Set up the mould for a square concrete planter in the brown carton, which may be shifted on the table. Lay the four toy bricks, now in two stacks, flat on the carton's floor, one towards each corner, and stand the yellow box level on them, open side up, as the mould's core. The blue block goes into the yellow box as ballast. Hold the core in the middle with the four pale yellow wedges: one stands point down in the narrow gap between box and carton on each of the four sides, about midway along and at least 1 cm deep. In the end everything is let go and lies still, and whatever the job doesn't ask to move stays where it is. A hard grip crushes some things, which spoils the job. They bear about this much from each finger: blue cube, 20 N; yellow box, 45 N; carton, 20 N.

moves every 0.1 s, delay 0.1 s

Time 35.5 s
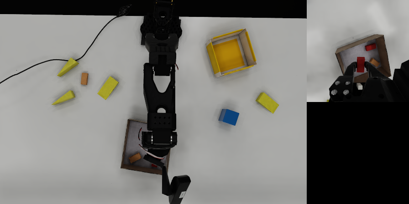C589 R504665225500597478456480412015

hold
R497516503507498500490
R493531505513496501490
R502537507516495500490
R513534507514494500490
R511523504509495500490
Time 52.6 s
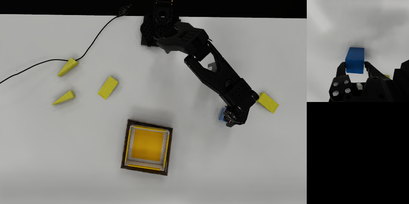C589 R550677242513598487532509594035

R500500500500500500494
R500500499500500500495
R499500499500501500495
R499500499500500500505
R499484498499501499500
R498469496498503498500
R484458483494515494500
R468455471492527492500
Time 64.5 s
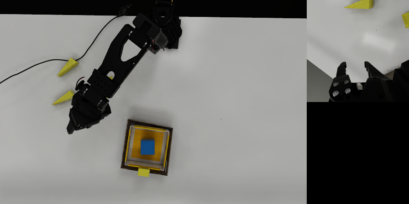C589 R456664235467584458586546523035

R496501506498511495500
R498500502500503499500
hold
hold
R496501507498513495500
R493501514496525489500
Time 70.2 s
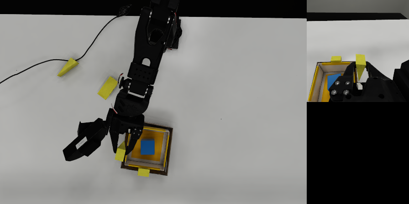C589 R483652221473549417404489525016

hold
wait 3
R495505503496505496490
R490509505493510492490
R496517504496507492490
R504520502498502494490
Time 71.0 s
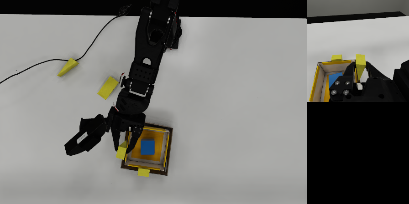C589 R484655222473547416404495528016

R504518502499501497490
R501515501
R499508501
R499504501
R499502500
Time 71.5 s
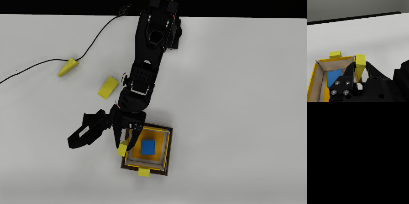C589 R484660222473544415405500530016

hold
hold
hold
hold
hold
hold
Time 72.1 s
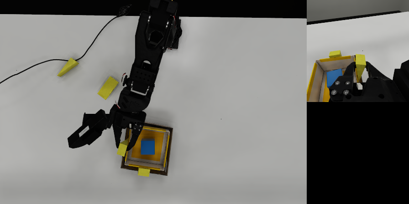C589 R484661222473545415405500531016

hold
R500499500500500501514
R500499500500499501511
R497490504499501501509
R494480507498503500500
R487477515504506501500
R480479522509507502500
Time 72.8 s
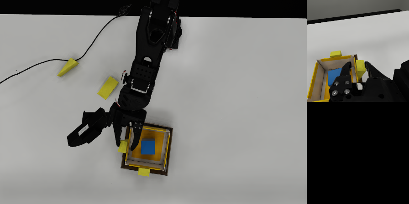C589 R483659225472548417405500532025

R468493535516513502509
R461510547523516500509
R461520556526518496506
R465520557525518493500
R465518557521518492500
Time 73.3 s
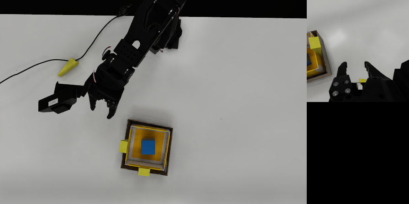C589 R466663247457576451416487553034

R464517557518518492500
R467521555515517491500
R469523552511516492500
R479523535507510495500
R488522518503505497500
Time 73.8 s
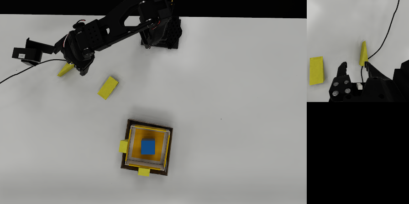C589 R450674274461591487432481571034

R495512506
R498503502
R498498500
R498498500
R499498500
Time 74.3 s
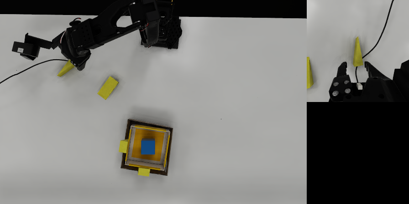C589 R448679277463592490434481572034

R499499501
R499499501
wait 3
R498507495500498501500
R497515489500495501500
R499513493500496499474
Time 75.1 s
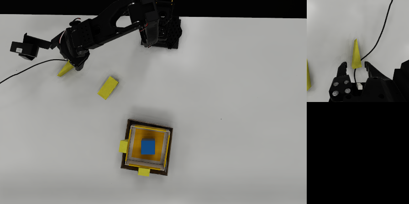C589 R446680277460591489434479572034

R501505499501499499474
R500501500500500500483
R500501499500500500492
R501501499500499499492
R501501499500499499492
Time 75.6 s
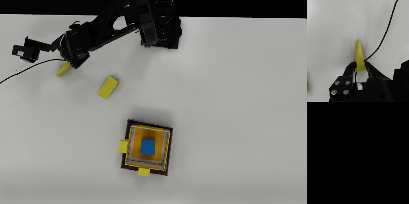C589 R446682276461591489433479571017

hold
hold
hold
hold
R501487492495506501484
R503474485491511502490
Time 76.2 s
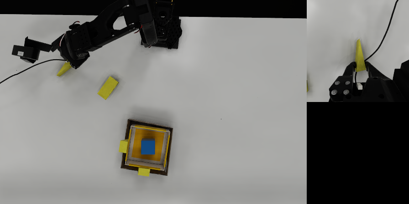C589 R446682276462592489433481572017

R507466466480521503490
R508463450469530503490
R516465445464530498490
R520466446462527494490
R527468450462525489490
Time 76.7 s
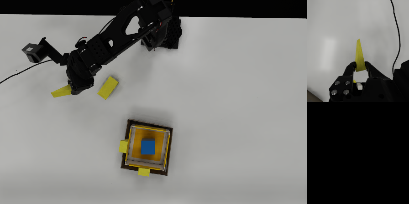C589 R452667255454583468474523594017

R532469454462523484490
R536470459464521479490
R538472462465519475490
R543475466468517470490
R545478470471515467490
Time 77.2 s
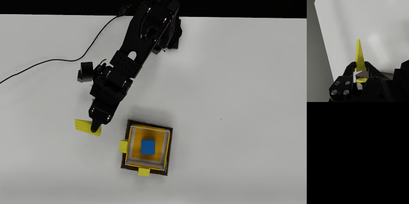C589 R469655233464569437533572561017

R547480473474514463490
R549483476478513460490
R552486480482511458490
R554489484485509456490
R551502490490508458490
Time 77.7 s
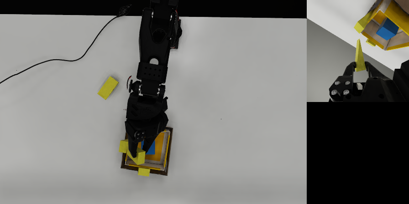C589 R491647221487556418586548519017

R548514494495506460490
R530524500500503476490
R513525503502500491490
R504516503502500497490
R501507502
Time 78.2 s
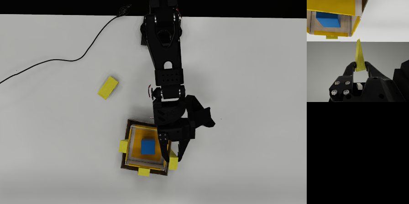C589 R510651218508547412600498508017

R500502501
R501502501
R501502501
R501502501
hold
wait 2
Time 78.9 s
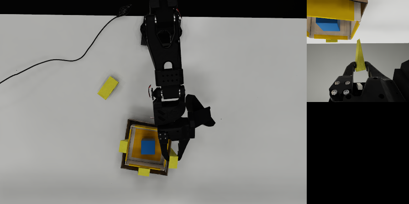C589 R510652218508548412600497507017

hold
hold
R500501502497498503490
R501503503493496506490
R501504504493496506490
R501503505493497505490
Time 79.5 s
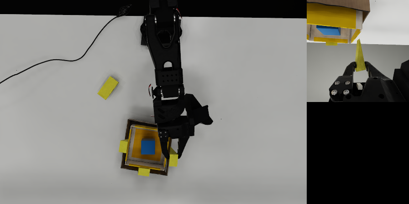C589 R510655218508546412600500509017

R498508503495499504490
R495516502499500503490
R494517501501501502490
R494517501502502501490
R497512501
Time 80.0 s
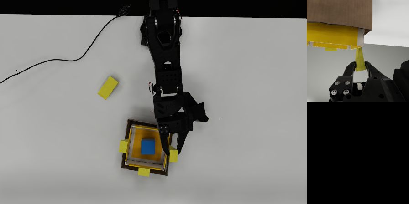C589 R510659219509540409599506512017

R499510501
R499506501
R498504501
R498502500
R499502500
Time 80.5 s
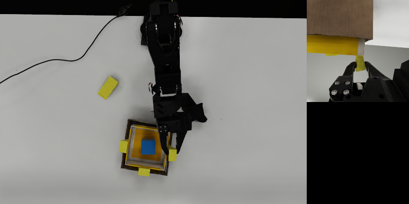C589 R510662219508539408599506512017

R499503501
R499502501
R499502500
hold
R500501500500500500514
R500500500500500500511
R505493503500498500509
R509483505498496500500
R502471505498499500500
R494463504497502500500
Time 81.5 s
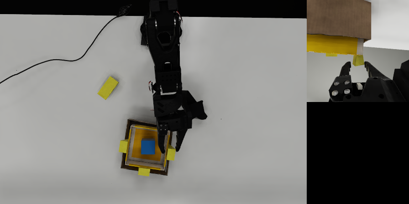C589 R510662221509544411599506513026

R476471507503510500515
R461482511511516500515
R450497522518521500510
R448505529519523499500
R452512539521525496500
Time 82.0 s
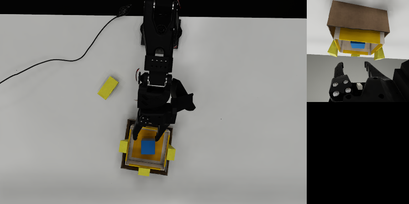C589 R495659230491566425600506492041

R457513544522526494500
R466515550522526491500
R473518554522526489500
R482528547519523488500
R489539540515520489500
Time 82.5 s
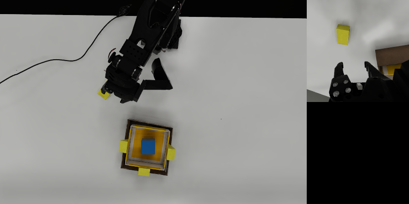C589 R476669255478592467587503451041

R496533523509511493500
R499522509503505497500
R499509501
R499502501
hold
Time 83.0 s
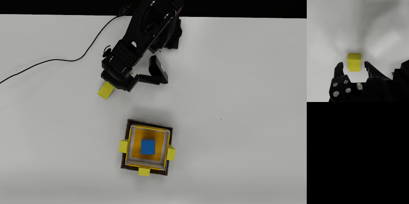C589 R475681263483597481580502440041

hold
R498499499
hold
R498504500
R498508500499502501500
R499509501
R498507502501502500500
R499503501500501500476
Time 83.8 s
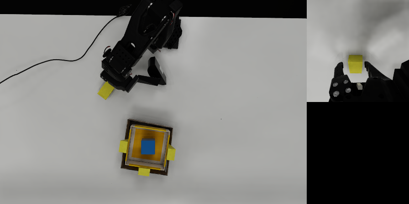C589 R473684263482596480579502439041

R499501500500500500476
R500500500500500500484
R500500499500500500492
R500500500500500500492
R499499499500500500492
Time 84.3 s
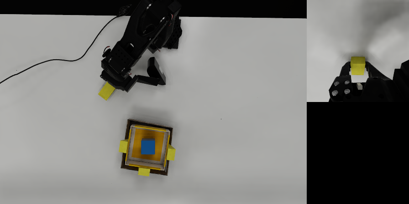C589 R473684263482597481579502438026

R499489498499500501475
R498479498
R498462493497495504490
R497447487494490507490
R496449473487475518490
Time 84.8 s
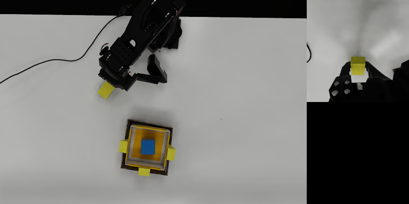C589 R474675263484597482580502440026

R496456460482462528490
R501471455482458530490
R504481455484460531490
R511486462488460532490
R516486470492461534490
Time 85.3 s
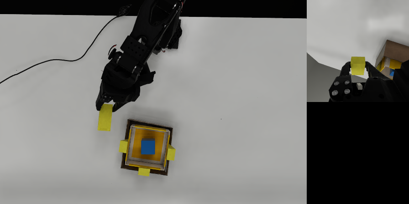C589 R472660245466577446594534489026

R519485479496462536490
R520485485499464537490
R520486492502466538490
R519487496503467540490
R519488499503469541490
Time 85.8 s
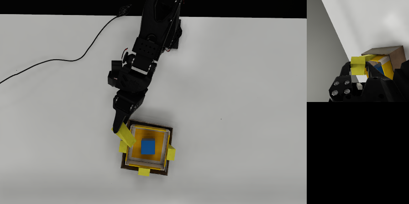C589 R482653235470553421533584544026

R519489500503470542490
R519490501503471543490
R518491501503472544490
R517492502501474543490
R518492503500474545490
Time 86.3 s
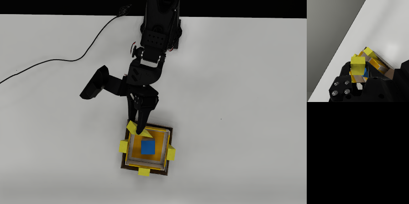C589 R491650235477541412442567546026

R517496503500476544490
R515499503499478543490
R511506503498484531490
R508511502497490519490
R505508502499495509490
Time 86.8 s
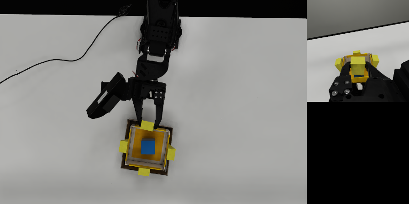C589 R497650236485530406403511519026

R503500501499498503490
R502497500
R501497500
R501497500
R501497500
R501497500
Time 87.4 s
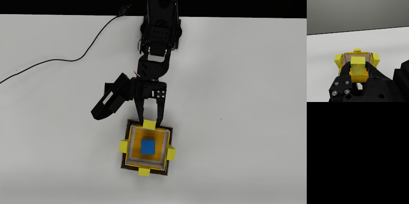C589 R498652237486529405401503515026

R501498500
hold
hold
hold
R500509500501499501490
R501519500503499502490
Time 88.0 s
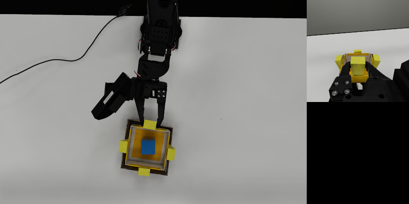C589 R498652237486527405401503515026

R501522500504499502490
R501520500504499501490
R500516500503500500490
R500515500
R500515501
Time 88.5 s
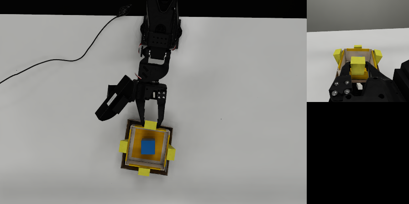C589 R498658236487527405401500514026

R500515501
R500511501
R500509502501500500490
R500505501
R500505502
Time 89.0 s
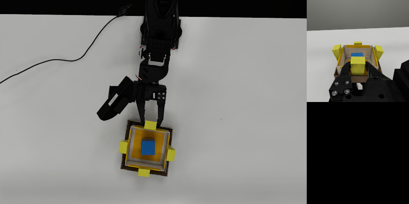C589 R498662236487526404401500514026

R500504501
R500504501
R500503501
R500503501
R500503501
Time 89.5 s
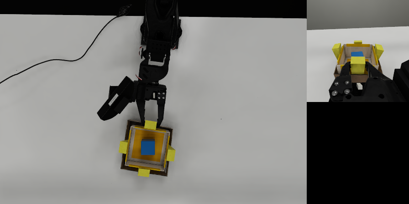C589 R499662236487526404401500514026

R500502501
hold
hold
R500500500500500500514
R500499500500500500511
R495496500499502500509
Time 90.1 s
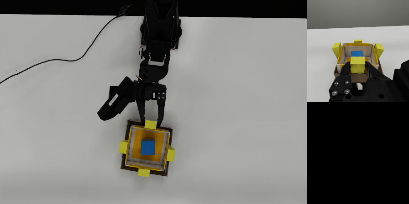C589 R499663236487527405401500514030

R491493500498505500500
R494492501498503500500
R497491501
R499489501
R499487502
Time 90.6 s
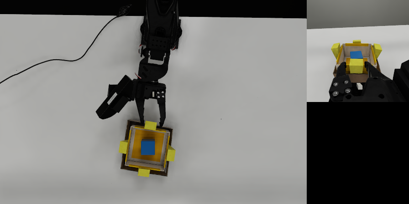C589 R498662237486528405401500515035

R499483503
R499481504497501500500
R476479507496513501510
R454480510496525501510
R458483511497523501507
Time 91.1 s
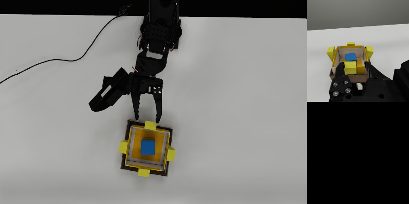C589 R492656240475529408403500526041

R471487510498516501500
R486492505499508501500
R494494502499503501500
R499496500
R499496500
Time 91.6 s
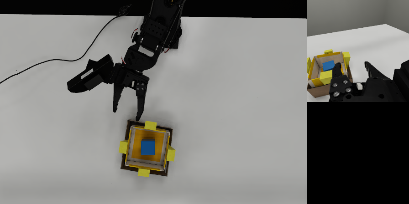C589 R482653243458528413410500543045

R499496500
R499496500
R499497500
hold
hold
hold
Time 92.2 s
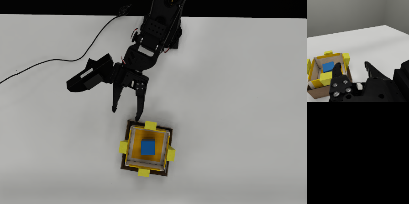C589 R482652243458527413410500544045

hold
hold
hold
hold
hold
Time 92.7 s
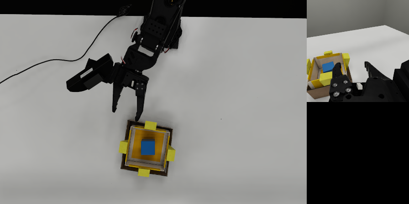C589 R482652243458527413410500544045

hold
hold
hold
hold
hold
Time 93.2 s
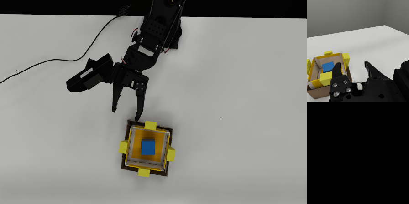C589 R482652243458527413410500544045

hold
hold
hold
hold
hold
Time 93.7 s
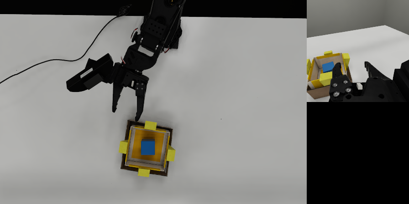C589 R482652243458527413410500544045

done
